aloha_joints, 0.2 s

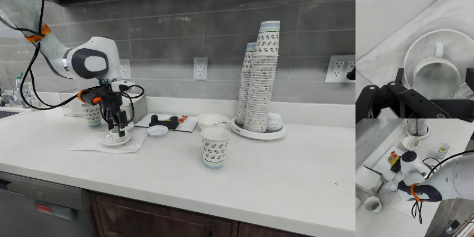R joints -2 7 5 -137 -2 143 13, 497 29 48, -2 0 -100, 13 99 0, 85. Camera 141 -562 343, 74 58 -35, 61 -79 -2
[-0.035, 0.120, 0.091, -2.385, -0.028, 2.502, 0.220, 0.97]

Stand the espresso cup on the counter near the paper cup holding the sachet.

[-0.036, 0.139, 0.089, -2.376, -0.030, 2.528, 0.219, 0.50]
